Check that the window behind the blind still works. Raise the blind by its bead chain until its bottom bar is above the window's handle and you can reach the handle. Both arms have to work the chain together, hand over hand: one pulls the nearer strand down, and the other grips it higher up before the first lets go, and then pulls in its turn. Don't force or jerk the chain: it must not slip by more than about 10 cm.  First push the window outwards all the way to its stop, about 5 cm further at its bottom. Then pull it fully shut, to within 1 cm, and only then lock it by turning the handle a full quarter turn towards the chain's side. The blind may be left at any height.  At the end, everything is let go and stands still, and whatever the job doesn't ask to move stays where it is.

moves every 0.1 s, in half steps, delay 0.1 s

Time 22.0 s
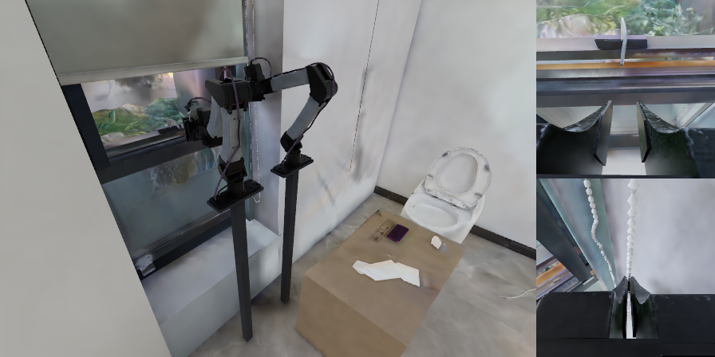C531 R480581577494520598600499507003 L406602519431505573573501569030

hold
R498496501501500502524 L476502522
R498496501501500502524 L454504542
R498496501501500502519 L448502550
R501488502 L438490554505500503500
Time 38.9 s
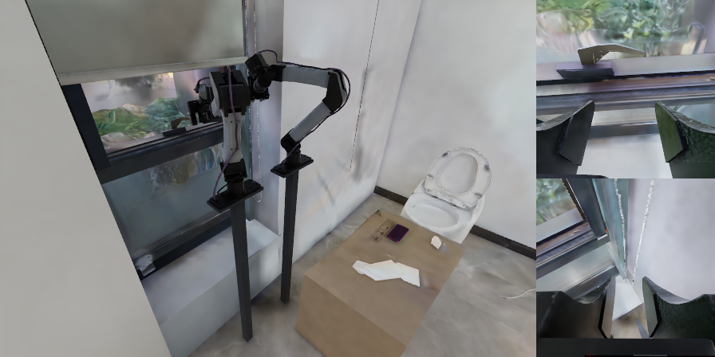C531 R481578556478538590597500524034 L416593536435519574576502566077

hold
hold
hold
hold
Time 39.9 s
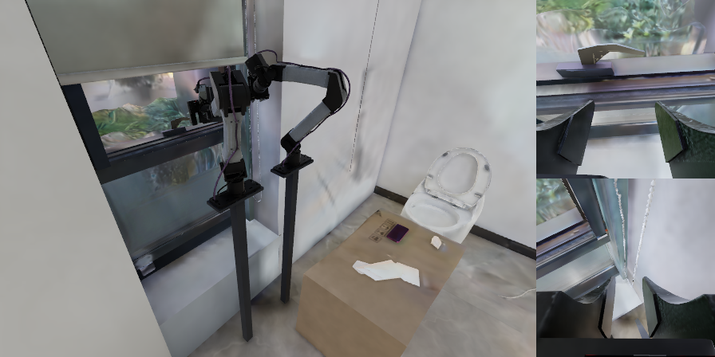C531 R481578556478538590597500524034 L416593536435519574575502566077

done
